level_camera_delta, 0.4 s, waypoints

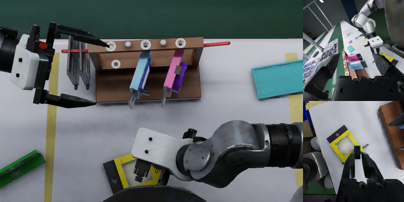R 1 799 79, -48 86 15, 30 0 95, 14. L -88 625 179, 95 26 -15, -25 41 -88, 82. Camera 847, -1 98 22, 100 1 0

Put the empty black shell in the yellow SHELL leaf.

R482505483500490499493 L500500500500500500501
